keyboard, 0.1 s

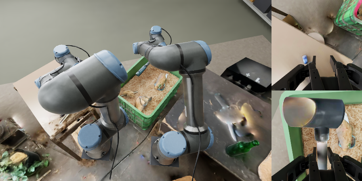R 157 997 881, 0 100 -1, 75 -1 -66, 30. L -371 886 554, -2 100 -4, 97 0 -25, 38. Camera 973, 2 86 51, 100 -2 0

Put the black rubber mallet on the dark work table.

R> d11 r21 s11 x29 L> d28 f4 w8 k2 e5 j1
